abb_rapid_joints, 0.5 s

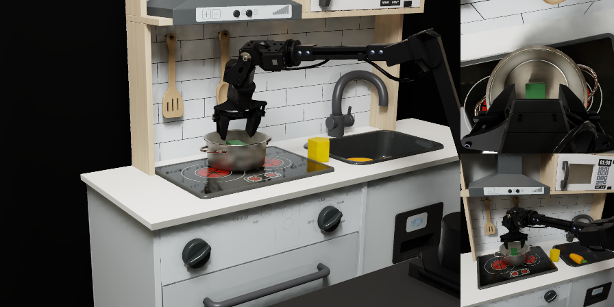R joints 28 21 -17 -18 69 44, 402 164 71, 40 -10 -91, -21 -98 2, 50. Camera -551 849 355, 79 -55 -27, -58 -82 0
MoveAbsJ [28.2,20.6,-17.1,-17.5,68.7,44.3], vmax, fine, tool0;
g_MoveTo 49.7;

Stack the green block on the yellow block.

MoveAbsJ [27.5,21.5,-9.2,-17.9,59.8,45.9], vmax, fine, tool0;
g_MoveTo 46.4;
